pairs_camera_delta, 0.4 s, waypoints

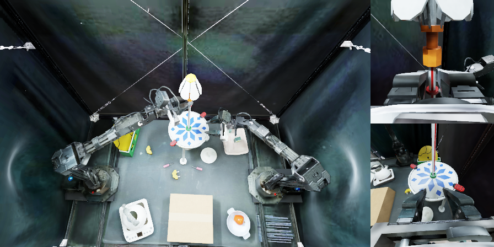R 113 22 1070, -89 6 44, 16 -89 43, 44. L 18 -92 880, 91 -36 20, 41 82 -40, 10. Camera 1250, 1 -43 -90

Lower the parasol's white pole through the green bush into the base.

R: position x=+0 y=+0 z=+0 | L: position x=-2 y=+2 z=+6 rotation rx=+0.7 ry=-0.3 rz=-0.9 grip=-10
